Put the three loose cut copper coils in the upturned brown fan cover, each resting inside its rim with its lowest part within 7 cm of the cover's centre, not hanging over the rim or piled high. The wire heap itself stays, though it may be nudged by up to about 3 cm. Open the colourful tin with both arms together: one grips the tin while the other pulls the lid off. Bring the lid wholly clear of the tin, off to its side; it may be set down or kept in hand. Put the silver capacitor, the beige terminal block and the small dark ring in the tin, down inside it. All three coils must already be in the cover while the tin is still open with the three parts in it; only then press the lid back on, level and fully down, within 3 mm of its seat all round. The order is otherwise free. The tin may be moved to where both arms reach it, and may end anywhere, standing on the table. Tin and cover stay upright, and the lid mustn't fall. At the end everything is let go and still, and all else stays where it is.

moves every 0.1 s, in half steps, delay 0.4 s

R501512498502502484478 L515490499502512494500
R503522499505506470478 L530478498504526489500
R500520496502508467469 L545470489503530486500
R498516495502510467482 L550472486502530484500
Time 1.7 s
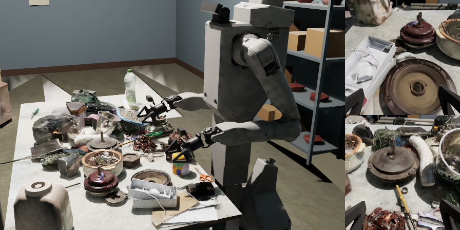C520 R452688749413536466463499593089e602678801 L495689633413536466465502594089e643677693

R500516496498510465491e463518463 L551482500503534486500
R497514497495510466500e442516523 L554488503499536491500
R498518499495510468500 L565498498496534492500
R499526504499508463500 L570504502497534490500
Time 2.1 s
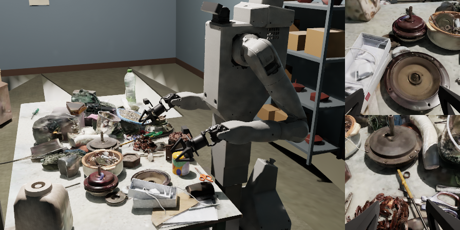C520 R453695749422555470466504594051e598680797 L501687632412544482480500598089e649675683

R502544505496510458500e382492640 L573504505497536490500
R506554500493510450500e392494603 L572504507496536492500
R506544502495508462500e409490584 L544504503498520495500e531466479
R502528505499504474500e427486576 L538506506500518494500e519478494
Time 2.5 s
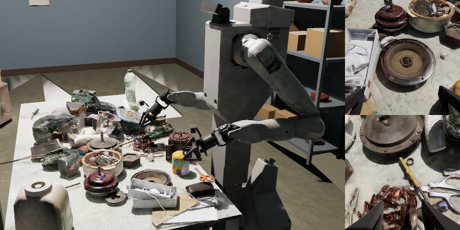C520 R453698747433569472476515596046e589683800 L513685632413549504505500600089e662666667

R499512508502502488500e445484567 L537502509501520496500
R491498512 L540500496497518497500
R495494509 L529506498500512496500
R501496498e474484542 L520504503501510496500e500506517
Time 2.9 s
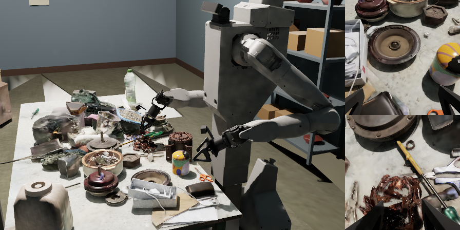C520 R455704746447580471484524596046e576682814 L525686633418554521525501597089e673654657

Re468480552 L520500503501512498500e496514528
R497496508 L514496497499508502500
R488492515 L513498499500506500500
R496494505e475484533 L515498501499508497500e496510518
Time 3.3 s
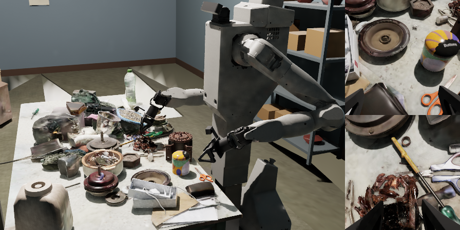C520 R454706747449581473486524596046e570680822 L532687633423556530536500593089e676650655

R500496500e470480540 L515500501499508497500e492518527
R495494507 L511498500500504500500
R490490511 L508496501499506502500
R497494501e487492517 L505496498e493510512
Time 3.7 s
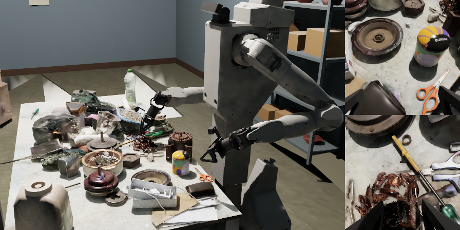C520 R454706747449582472486524596046e566677829 L535687633426557535542500591089e675652658

Re487492517 Le491514514
R499496504
R496494505 L495496502
R497494501 L497498503
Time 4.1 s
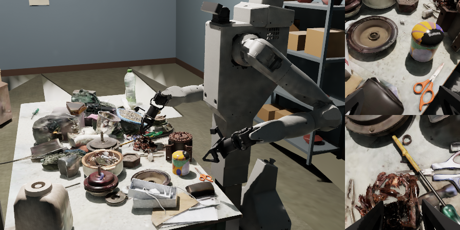C520 R454706747449582472486524596046e562675833 L538687634428558538547500588089e675653661

R497494503 L497496501
R497496503 L497496501
L497496501
L497496501
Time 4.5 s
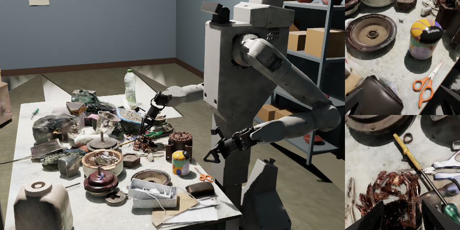C520 R454706747449582472486523596046e561674835 L539687633428558538547500588089e674654663

L497498501
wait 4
R500520504
R503540510
R502548505
R508552496e494494511
R506536489e491496507
R500524494
R494510500500500500492
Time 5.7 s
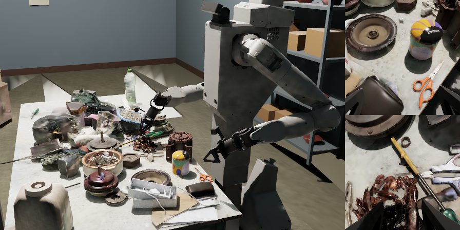C520 R453709748448581473486523596046e561674836 L539687633428558538547500588089e674654663

R499502497498498499492
R501500498498500499485
R503502499500500500485
R503504497500500500485
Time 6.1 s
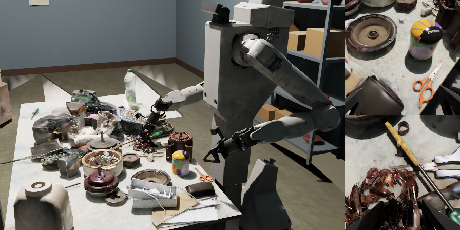C520 R454716747449582473486523596044e560673837 L539687633428558538547500588089e674654663

R503504497500500500485
R503502499498500499492
R503502499498500499492
R505482491500500500492
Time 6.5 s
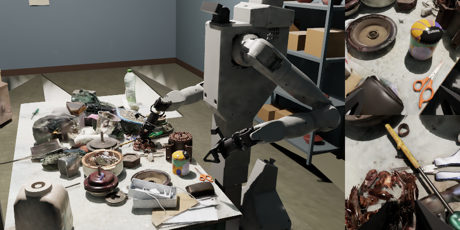C520 R454716747449581473486523596031e560673837 L539687633428558538547500588089e674654663

R507460486
R507428488
R503404486
R498434493
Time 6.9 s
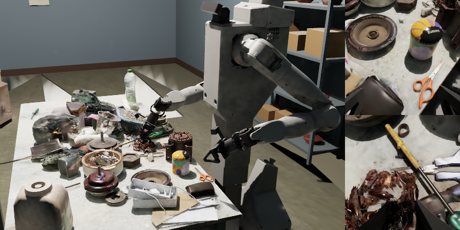C520 R454715747449582473486523596031e560673837 L539687633428558538547500588089e674654663

R499478491e488498504
R504506495e493496508
R507508498
hold
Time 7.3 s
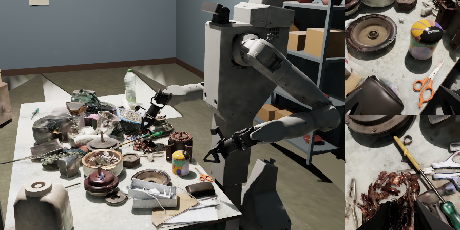C520 R454701747448581474486522597031e559674836 L539687633428558538547500588089e674654663

hold
hold
R503502469501488498490
R506502438501476498490
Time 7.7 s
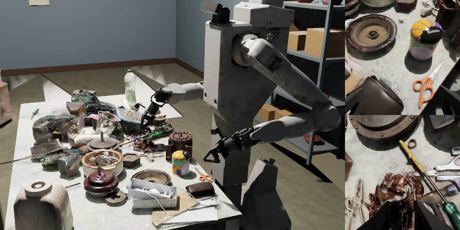C520 R455700745448581473485523596031e557674836 L539687633428558538547500588089e674654663

R501498441500478500490e440492506
R495492445499482502490e431486509
R493494444504476501490
R492492440503476503490
R498492429499476502490e425490489
R502496426500474500490e416484490
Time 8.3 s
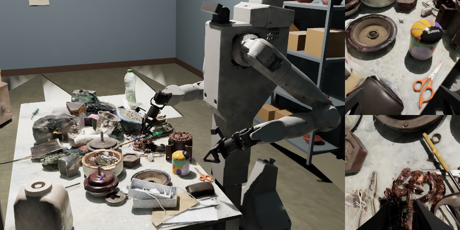C520 R457702735454582467473523594031e551674835 L539687633428558538547500588089e674654663

R498494431502474501490
R481488435502476505490
R491490426501474503490e418484474
R507496424500476500490e417478478
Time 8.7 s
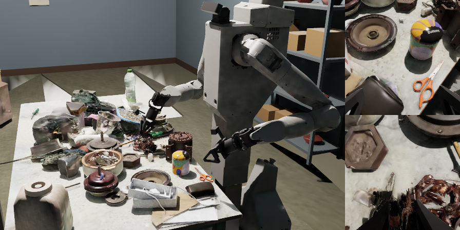C520 R459702722461583460458522588031e539672833 L539687633428558538547500588089e674654663

R501492423502474501490e414476473
R488488427502472505490
R486486429500474504490
R494488425499476502490e424476457
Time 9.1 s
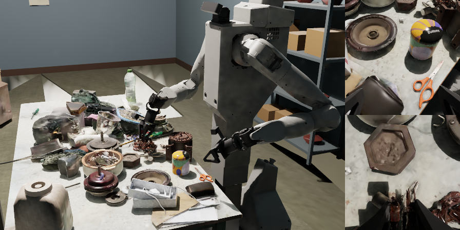C520 R459703709468584456443520580031e525670829 L539687633428558538547500588089e674654663

R506494419500474500490e420470456
R505494423502472501490e419466455
R491486420500472504490e418464444
R488484412500472504490e419464436
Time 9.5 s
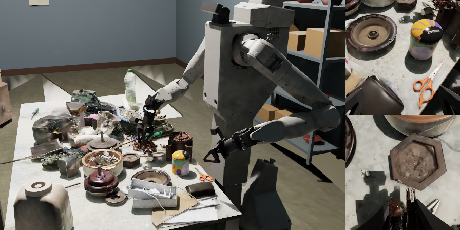C520 R459702696474584452430518569031e512667823 L539687633428558538547500588089e674654663

R493484416500472504490e427464437
R500486415500472504490
R497486416500472504490
R499488423499476504490e434452435
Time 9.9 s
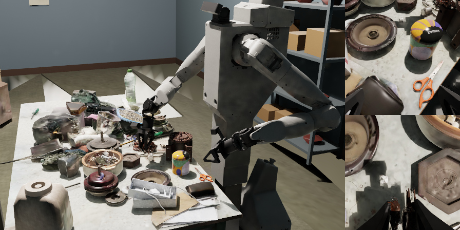C520 R461703683484585449419518556031e500661815 L539687633428558538547500588089e674654663

R501488423499476502490e431442434
R499488421501472503490e431438426
R492484418500474504490e438438420
R493480408498474506490e445438412
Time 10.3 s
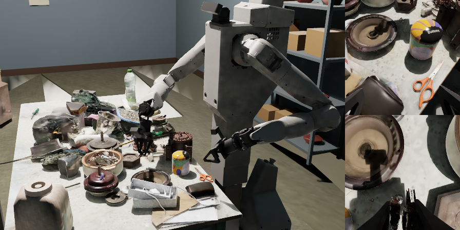C520 R462703668493585448409516539031e488655803 L539687633428558538547500588089e674654663

R498484408498472506490
R501486415498476506490
R502508426499486504490
R507532434499490502490e490472424
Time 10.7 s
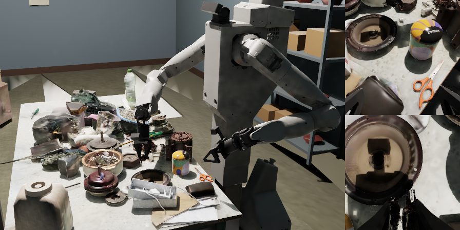C520 R463704656502586448404516524031e478646791 L539687633428558538547500588089e674654663

R510540448502494501490e493478433
R509538463
R497536467
R505540481
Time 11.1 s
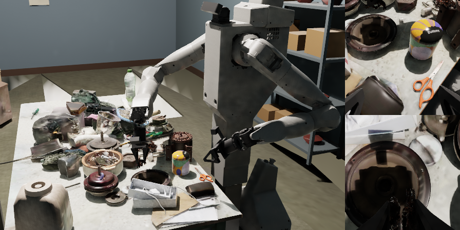C520 R463705641506585448401513510030e472638776 L539687633428558538547500588089e674654663

R507538492
R512522496501498498514
R508508496500498500514
R503500497500498500511
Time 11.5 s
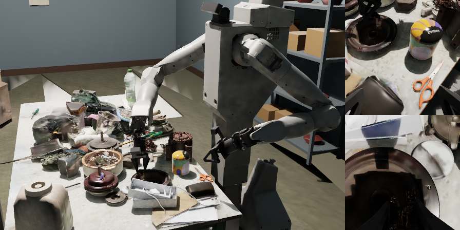C520 R463713635507585448401513509030e472637767 L539687633428558538547500588089e674654663

hold
R503502497
R503500497
R505500498
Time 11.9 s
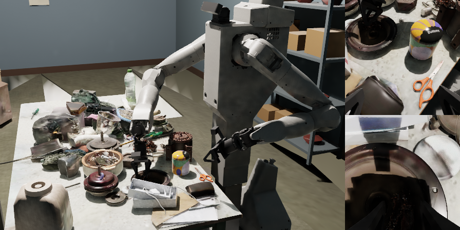C520 R464717635507585448401514508042e474639766 L539687633428558538547500588089e674654663

R504474500
R504448501
R500422504
R492412505
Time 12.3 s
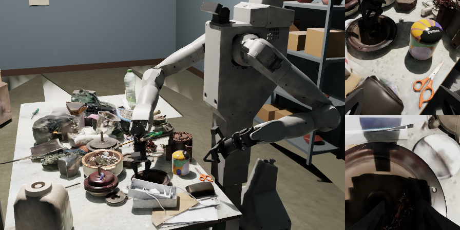C520 R464717635508585448401514508043e474638766 L539687633428558538547500588089e674654663

R491446507
R496484505
R503506503
R507510505
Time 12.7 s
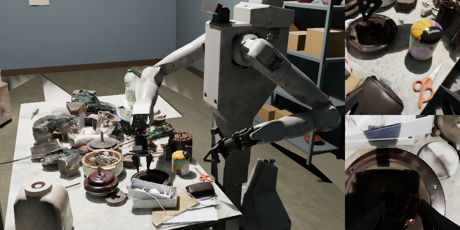C520 R465707635508585449401514507043e472636768 L539687633428558538547500588089e674654663

R503506503
hold
hold
hold
